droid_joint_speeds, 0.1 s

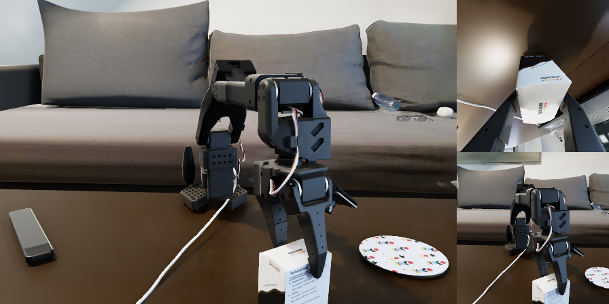R joints -20 37 -38 86 20, 260 96 57, 10 3 -99, 79 60 10, 37. Camera 594 41 240, -97 -3 -24, -3 100 0

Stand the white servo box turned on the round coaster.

[-0.36, -0.22, 0.12, 0.01, 0.11, 0.74]
